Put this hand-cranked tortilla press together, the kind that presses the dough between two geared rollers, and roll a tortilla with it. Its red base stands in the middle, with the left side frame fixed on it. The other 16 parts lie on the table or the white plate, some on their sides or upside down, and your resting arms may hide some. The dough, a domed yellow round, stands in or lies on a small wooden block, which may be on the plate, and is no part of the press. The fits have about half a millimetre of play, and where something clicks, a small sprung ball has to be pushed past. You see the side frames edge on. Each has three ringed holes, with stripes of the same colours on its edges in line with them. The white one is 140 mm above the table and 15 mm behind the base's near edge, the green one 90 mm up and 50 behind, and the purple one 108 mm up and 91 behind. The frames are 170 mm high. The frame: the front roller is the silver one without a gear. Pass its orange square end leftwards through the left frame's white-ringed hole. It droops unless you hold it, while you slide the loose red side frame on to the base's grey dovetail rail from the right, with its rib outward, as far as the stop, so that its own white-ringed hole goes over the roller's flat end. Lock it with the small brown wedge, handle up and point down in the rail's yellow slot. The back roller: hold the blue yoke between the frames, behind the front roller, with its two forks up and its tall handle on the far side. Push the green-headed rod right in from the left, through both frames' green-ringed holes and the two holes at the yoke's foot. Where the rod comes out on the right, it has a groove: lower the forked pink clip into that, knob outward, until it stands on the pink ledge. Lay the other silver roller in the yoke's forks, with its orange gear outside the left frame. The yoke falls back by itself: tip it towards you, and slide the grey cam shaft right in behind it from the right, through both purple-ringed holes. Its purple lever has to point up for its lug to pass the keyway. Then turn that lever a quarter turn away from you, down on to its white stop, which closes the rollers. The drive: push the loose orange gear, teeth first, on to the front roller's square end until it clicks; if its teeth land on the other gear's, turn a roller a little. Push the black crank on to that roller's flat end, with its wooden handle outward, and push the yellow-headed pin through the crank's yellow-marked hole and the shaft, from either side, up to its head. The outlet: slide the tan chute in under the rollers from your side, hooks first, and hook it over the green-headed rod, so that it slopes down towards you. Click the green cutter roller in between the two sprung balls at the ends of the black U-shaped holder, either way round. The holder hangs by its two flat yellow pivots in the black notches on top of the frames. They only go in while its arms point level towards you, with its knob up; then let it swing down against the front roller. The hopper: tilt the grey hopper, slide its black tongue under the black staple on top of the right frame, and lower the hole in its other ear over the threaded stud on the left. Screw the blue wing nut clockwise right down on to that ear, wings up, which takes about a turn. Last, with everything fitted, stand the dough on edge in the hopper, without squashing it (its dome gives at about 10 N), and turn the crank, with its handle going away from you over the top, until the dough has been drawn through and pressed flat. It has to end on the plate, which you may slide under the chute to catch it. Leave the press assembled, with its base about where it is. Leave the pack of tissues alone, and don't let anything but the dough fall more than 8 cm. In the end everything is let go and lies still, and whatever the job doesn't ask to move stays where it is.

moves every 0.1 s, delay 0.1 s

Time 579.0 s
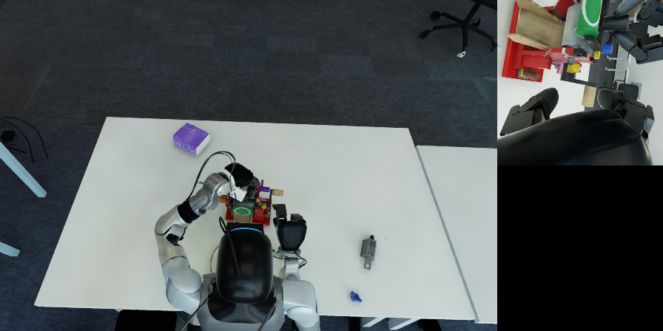C556 R523715352465538586488408536047e545740276 L499709363514597478580502560016e447702335

R478499491506488506500e494500494
R477499492506488506500
R480499493506489507500
R483499494505490508500
R486499495505491508500
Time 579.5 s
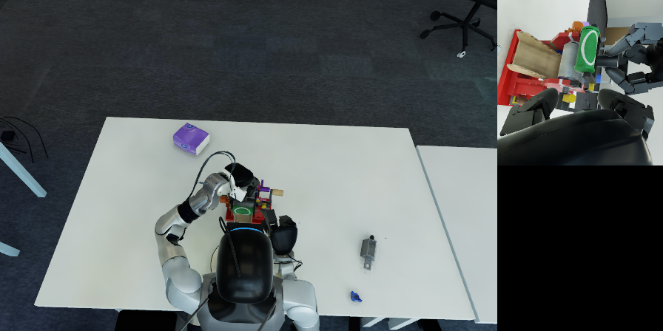C556 R514715349450528582489404526047e545740275 L499709363514597478580502560016e447702335

R489499497504493507500
R492499498502495506500
R493499500502495508500
R493499501503494510500
R492500502503493511500
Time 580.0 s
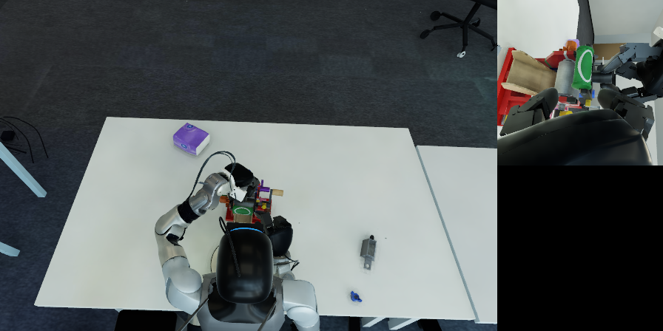C556 R510715349441519578494402519047e545740276 L499709363514597478580502560016e447702335

R492500502503493511500
R495500502502496508500
R498500501500498505500
R500499501500500504500
R501498501500500504500
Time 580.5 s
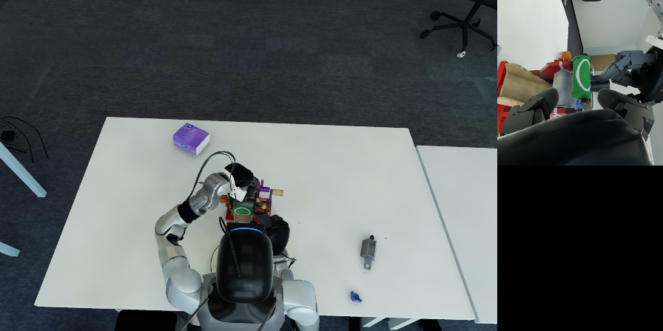C556 R508716349435512575500401515047e545741278 L499709363514597478580502560016e447702335

R501498501500500503500
R501498501499500503500
R501498501
R501498501
R501497501
R501497501
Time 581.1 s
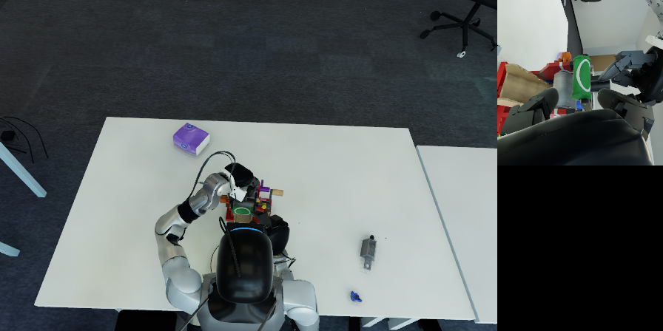C556 R508716349435512575500401516047e544741279 L499709363514597478580502560016e447702335

R501497500
R501497500500500503500
R501497500500500503500
R497497506
R493497510
R493499511
R494502509
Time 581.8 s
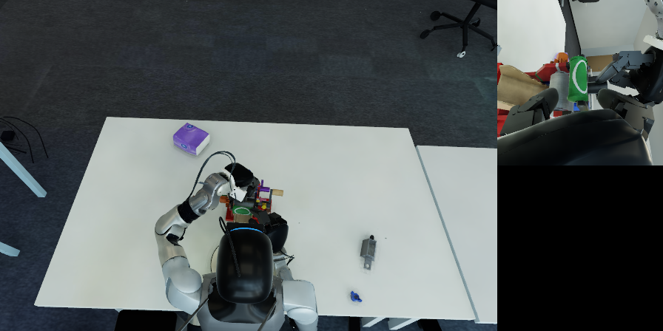C556 R506715351435511575502401515047e543741281 L499709363514597478580502560016e447702335

R494501508
R494500508
R495500507
R495500506
R495500507
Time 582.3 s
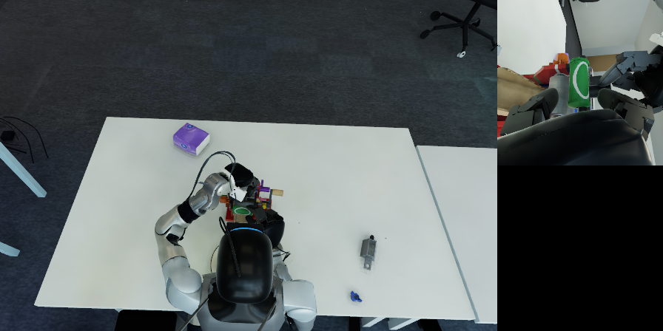C556 R504716354435511575502401516047e541742284 L499709363514597478580502560016e447702335

R495499507
R496499505
R498499502
R499498501
R500497501
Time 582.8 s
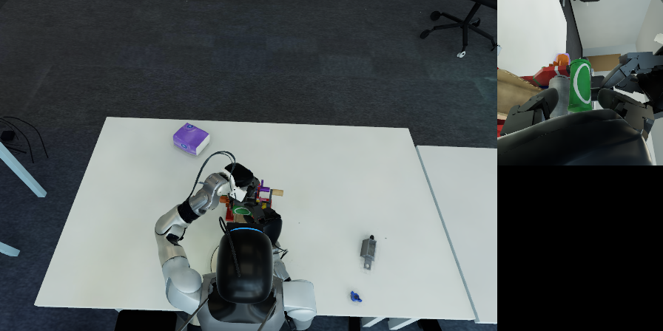C556 R503716356435512575501401516047e540742286 L499709363514597478580502560016e447702335

R500497501
R500498501
R500497501
R500497501
R500497501
R499498501
R499498501
R500498500
R500498500
R500498500
R500498500501500501460
R500498500501500501460
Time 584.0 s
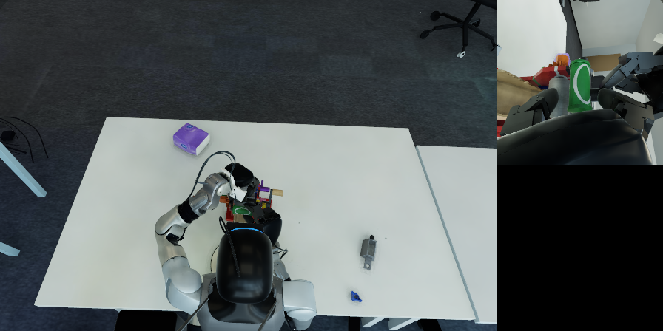C556 R503716356435511575502401516036e540742286 L499709363514597478580502560016e447702335

R500498500500500501466
R500498500500500501482
R500498500500500501482
R500498500500500501482
R500498500
R500498500
R500498500
R500498500
R500498500
R500498500
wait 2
R500497500
R500496500
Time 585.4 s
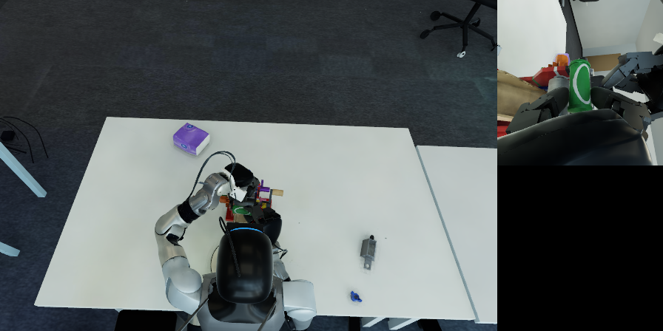C556 R503716356435511575502401517023e540742286 L499709363514597478580502560016e447702335

R500495500
R500495501
R500496501
R500498500
hold
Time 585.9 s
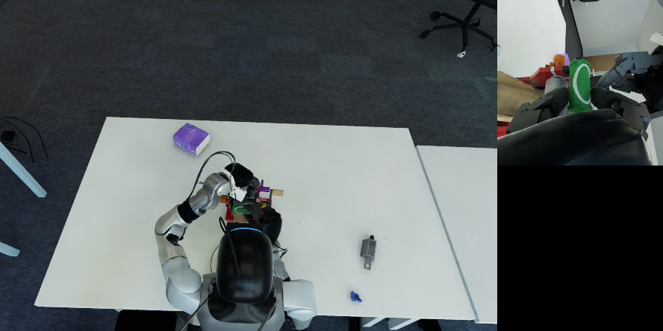C556 R503715356435512575502402517023e540743286 L499709363514597478580502560016e447702335

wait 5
R500499500501500501521
R500499500501500501521
R500499500501500500517
R500501501500500500511
R500502501499500499508
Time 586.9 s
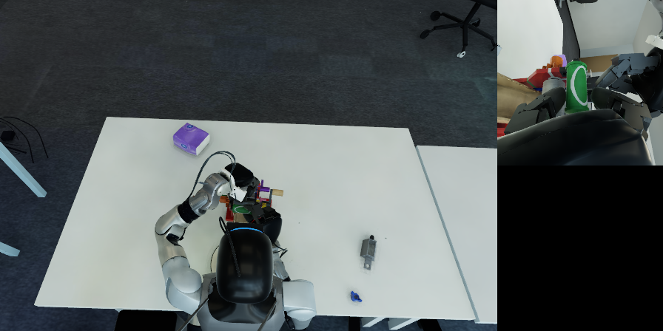C556 R502714356434509575503401515032e539743286 L499709363514597479580502560016e447702335

R501502501499500499507
R501503501499500499506
R501503502499501499505
R501503502499501499505
R501504502498501499505
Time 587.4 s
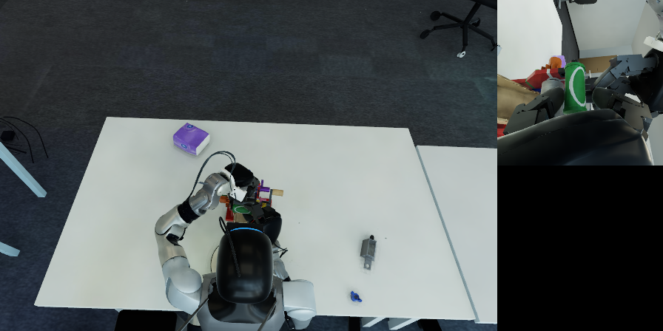C556 R502713356434509575503401515034e539743286 L499709363514597479580502560016e447702335

R501504502
R501504502
R501503501
R501503501
R501504501
R501504502
R501504502
R501504502
R501504502
R501504501
R501504501
R501503501
R500503501
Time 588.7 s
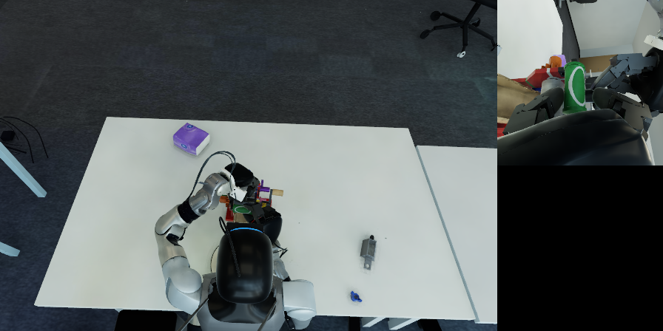C556 R503713356434509575503401515034e540742286 L499709363514597479580502560016e447702335

R500503501
R504505497499500500512
R507506493499500500512
R512504488500500500510
R513499487500500500508
R512498487500500500506
R511498489500500501505
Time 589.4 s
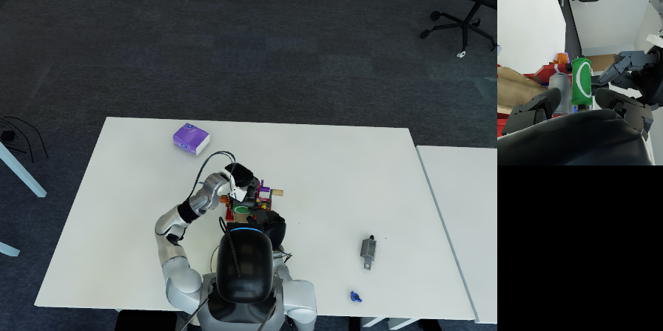C556 R506715351435510575502401515041e543742281 L499709363514597479580502560016e447702335

R509499491500500500505
R508499493500500500505
R507499494499500500505
R507500494
R507500493
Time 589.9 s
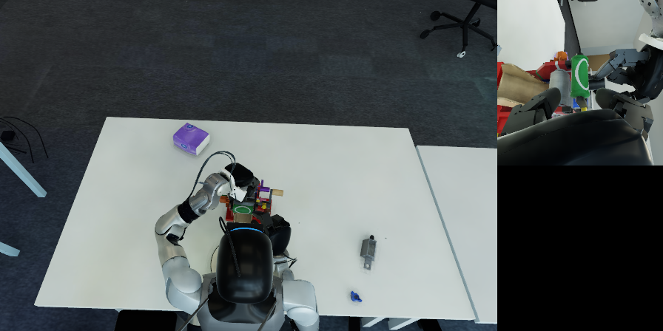C556 R509714348435510576502401515042e545741278 L499709363514597479580502560016e447702335

R506501494
R504500497
R502500499
R502501500
R501502500
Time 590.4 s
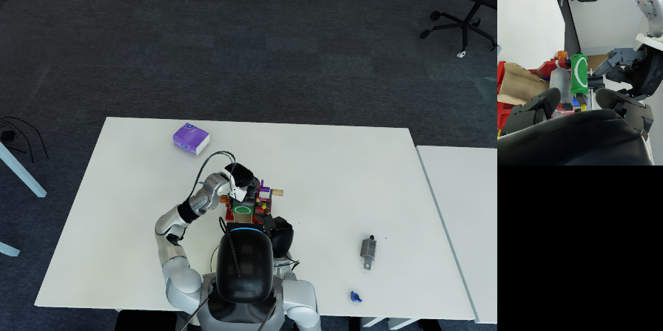C556 R510713347435510575502401515042e546740276 L499709363514597479580502560016e447702335

R501502500
R501502500
R501502500
R501502500
R501502500
R501502500
R501502500
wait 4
R512505498496506496505 L500502500499500503490
R523509496492512492505 L500503500499500506490
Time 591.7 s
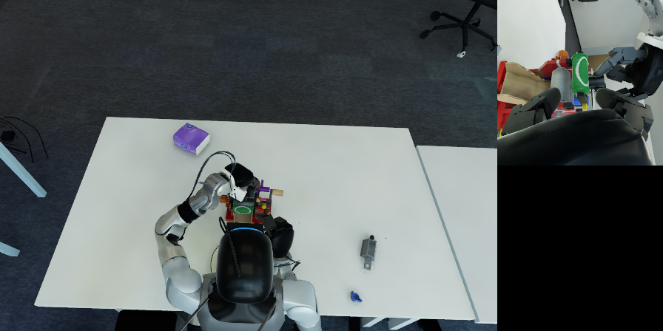C556 R512715346436512576502402518042e546739274 L499709363513597478580502560016e447701335

R532512495489517490505 L500505500498500508490
R535511496490518490500 L500505501499500508490
R537513498489519492500 L499504501499500505490
R538514499489519493500 L499502501
R526509499493513495500
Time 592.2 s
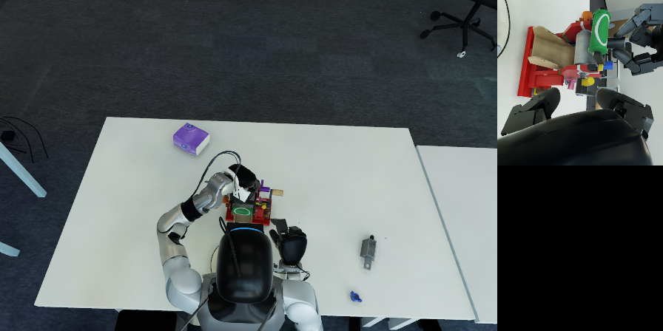C556 R526722344459535585498407537042e547735265 L499711363505597476580511559016e449700336

R527509500493514496500 L499501500
R530512501491516497500e489499492 L500501500
R525510501493513498500
R526510501492514498500 L500501501
R530513502490516499500 L501501501
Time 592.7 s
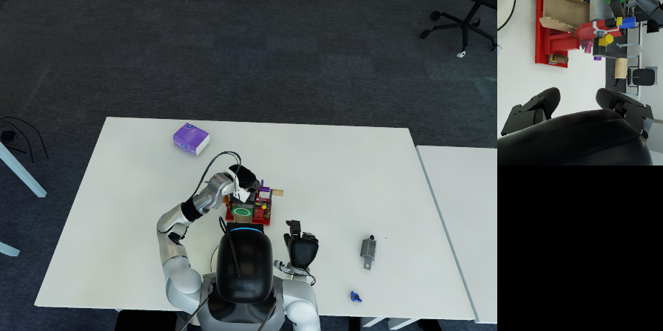C556 R537726344476545586504412548043e544734261 L499712363505597476580511559016e448701335

R537515503487520500500 L501502501
R538515503487521501500 L500502501
R537514504488520503500 L499502502
R537514504488521504500 L499502502
R537514503488521505500 L499501501
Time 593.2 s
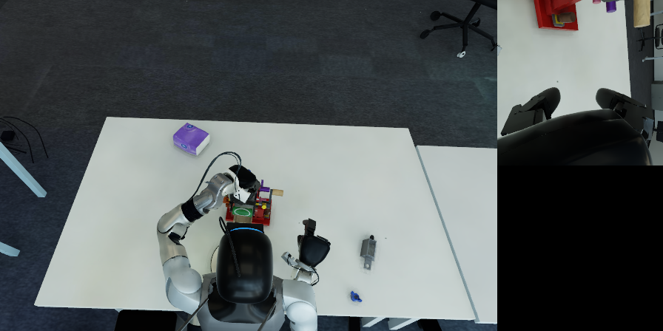C556 R552732346496560580525423559043e540737265 L500712363505597476580511559016e449701335

R537514502487521506500
R537512501488521507500
R536510500488521507500e492510527
R537509497489522508500e494508528
R538509496489522509500
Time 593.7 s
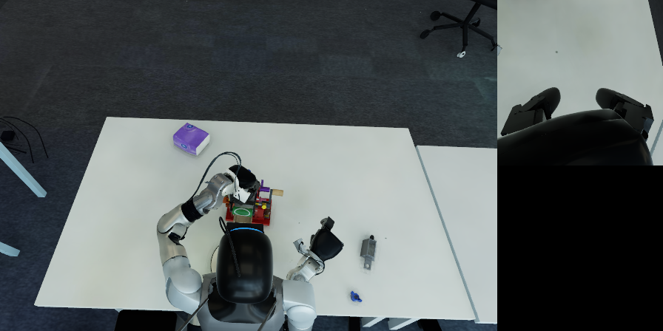C556 R567737347509573567554440559043e539741277 L499712363505597476580511559016e448701335

R539508493490522509500
R539507491491522510500
R541506488492522510500
R542505486493522511500
R542505482494521510500
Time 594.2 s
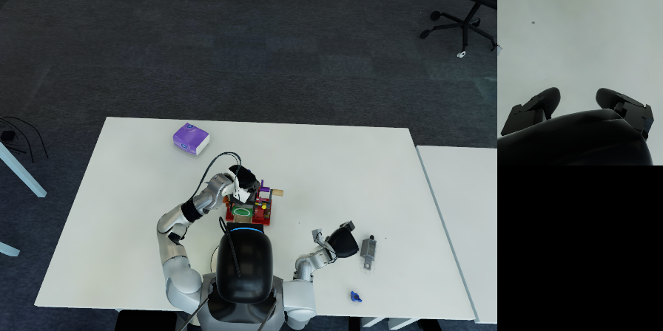C556 R581739345512582556577456547043e541742287 L499713363505597476580511559016e448701335

R543505479495521510500
R531503484497515507500
R530503483498515507500
R532503481498516507500
R532503482498515507500
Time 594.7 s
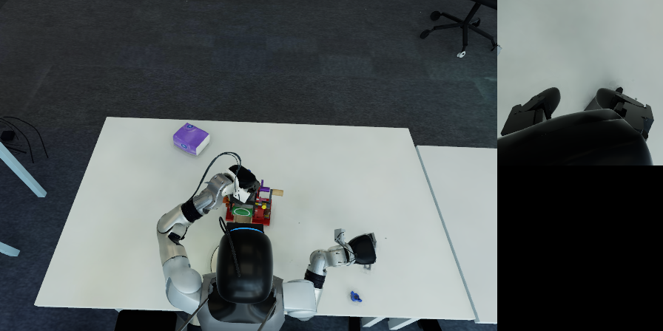C556 R596741336514586549592470527043e548740292 L499713363505597476580511559016e448701335

R532504480499515507500
R533506478500515508500
R533505478500515507500
R529506479501514506500
R525506481501512505500
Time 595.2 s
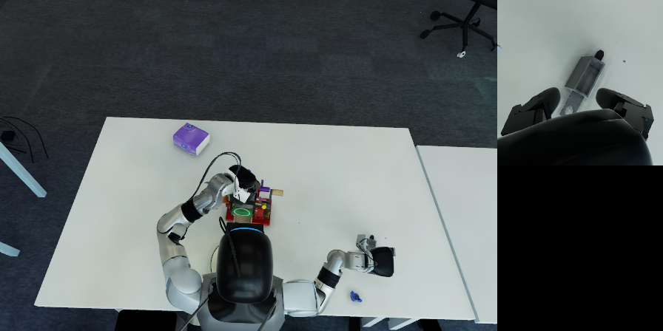C556 R608744328513587547598480509043e553738293 L499713363505597476580511559016e448701335

R521505484501511504500
R518502487501509503500
R515502489501508502500
R511500492500506500500
R508501494500506500500
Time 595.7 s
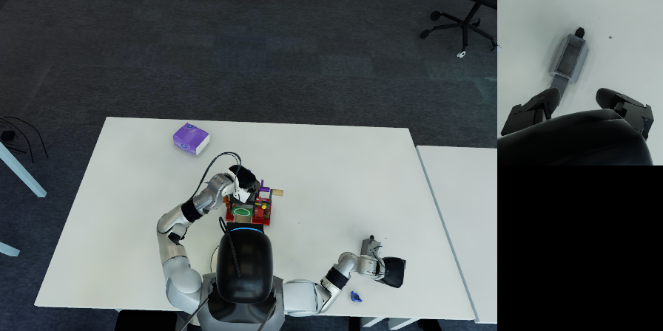C556 R614747323514587547599486497043e556737294 L499713363505597476580511559016e448701335

R507501495501508501500
R507502494501509501500
R507502494501509501500
R507502493501509500500
R507501494501508500500
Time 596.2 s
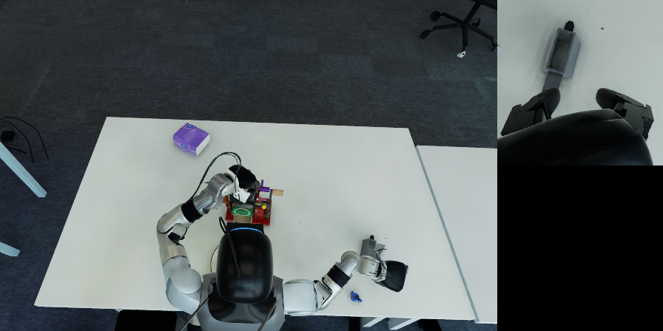C556 R615749321516587547598490486043e556736296 L499713363505597476580511559016e448701335

R505500496500505500500
R503499498
R503497499
R503496500
R502496500
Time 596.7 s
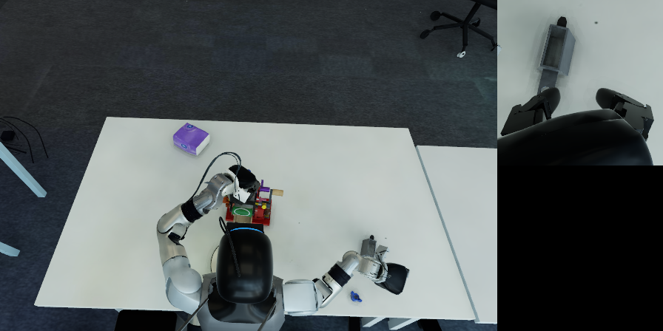C556 R616750320516586548598492482043e556736297 L499713363505597476580511559016e448701335

R502496500
R502496501
R503496500
R503496500
R503496500
R503496500
R503496500
R502497500
R501497500
R501498500
hold
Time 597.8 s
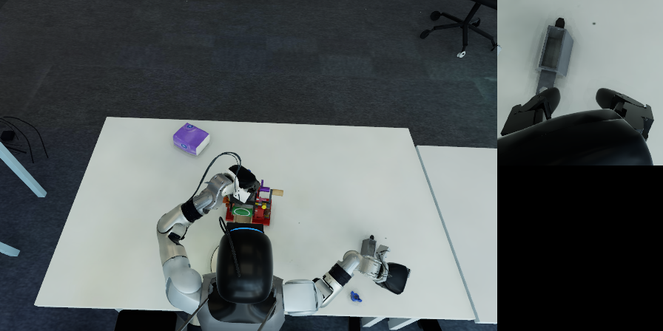C556 R616749320518586547598490481043e557736297 L499713363505597476580511559016e448701335

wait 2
L502500500
L503500500
L503502500500501499490
L502503500500501498490
L501503500500501497490
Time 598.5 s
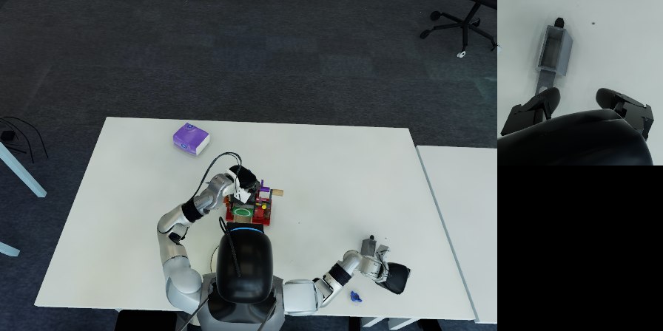C556 R616749320518587547598490481043e557736297 L500713363505597476580511559016e448702335

L500502500500500497490
L500501500500501496490
L500501500500500496490
L500501500500501496490
L499502500500500496490
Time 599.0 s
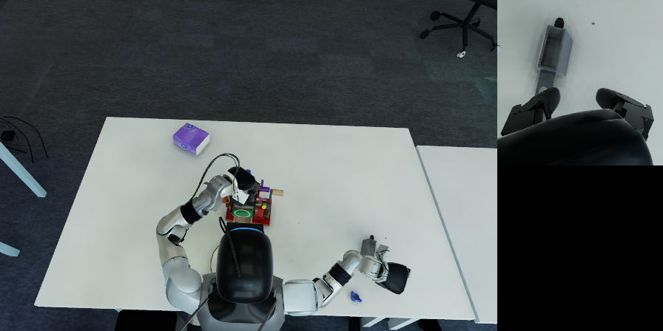C556 R617749320518587547598490481043e557736297 L499715363508597476581508559016e448704334

L499502500500500496490
L499503500500500497490
L499502500
L500502500
hold
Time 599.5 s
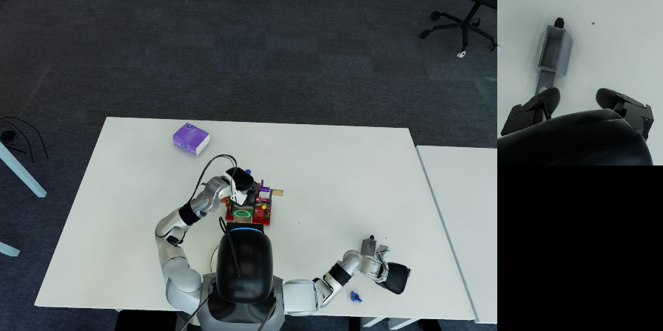C556 R617749320518587547598490481043e557736297 L499716363511596476581505559016e446705333

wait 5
L499501498506500499490
L499501497513499499490
L499501496519499499490
L499501495520499500490
L499502496521499500490
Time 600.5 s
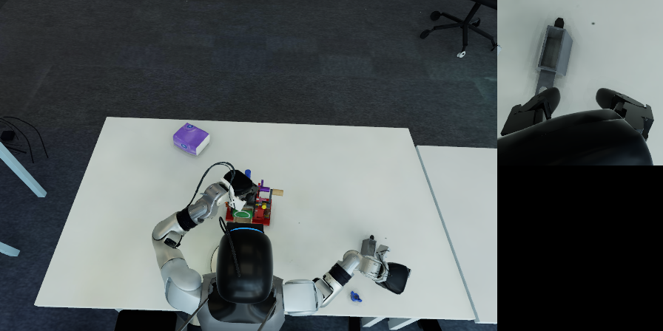C556 R617749320518587547598490481043e557736297 L499716362515599494581491558016e444708331

L499502496520499499490
L499502496520499499490
L499502496520500499490
L499503496521500499490
L499503496521499499490
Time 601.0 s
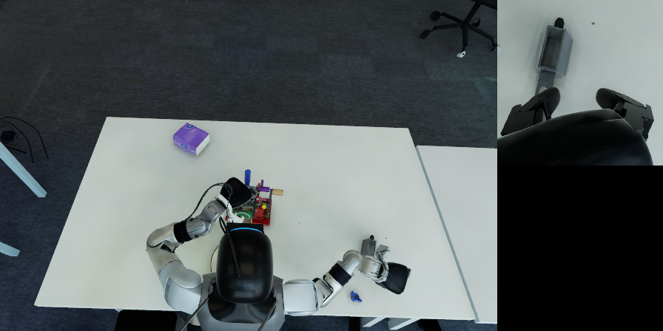C556 R617749320518587547598490481043e557736297 L499717360519595524580471553016e440713327

L499503496520499499490
L499503496520499499490
L499504496520499499490
L499504496520499499490
L499504496520499499490
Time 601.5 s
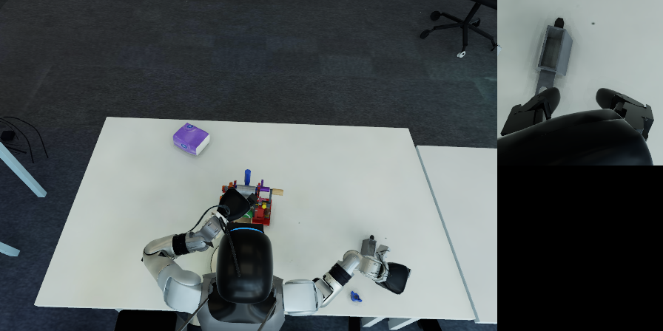C556 R617749320518587547598490481043e557736297 L499718359522583551578453542016e437719321

L499504496520500499490
L499504497520499499490
L499504497520499499490
L499503498513499500527
L499502498506499500527
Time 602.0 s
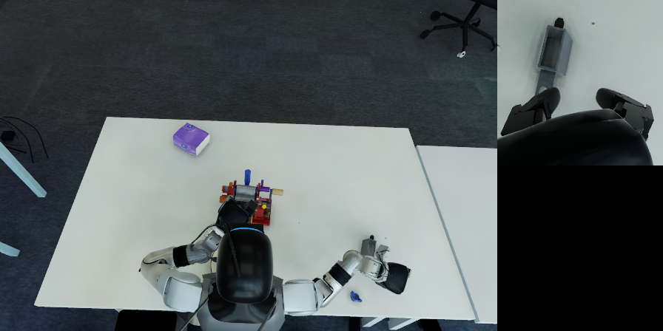C556 R617749320518587547598490481043e557736297 L499720358524564573576441527017e436723315

L499501499501499501519
L501499498501501500514
L502499498501501500510
L502499498501501500507
L502499497500501500506
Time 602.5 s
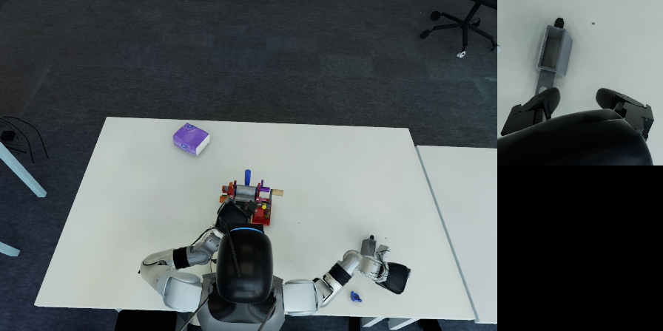C556 R617749320518587547598490481043e557736297 L498720359522564573576442528032e436724314

L502498497500501500505
L502498497500501500505
L502498497500501499505
L503498497501501499505
L503498497501501499505
L502498497501501500505
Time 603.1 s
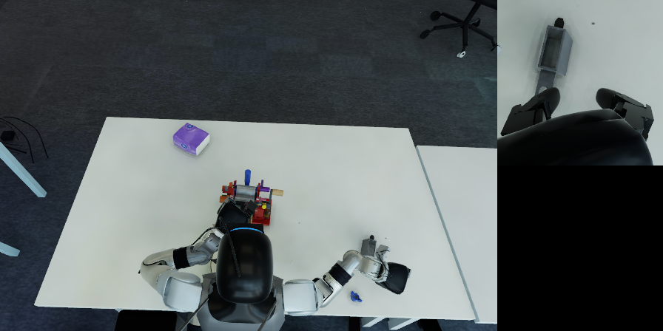C556 R617749320518587547598490481043e557736297 L498720359523564573576442528033e436724314

L501498497500501500505
L502498497
L502498497
L502498497
L502498497
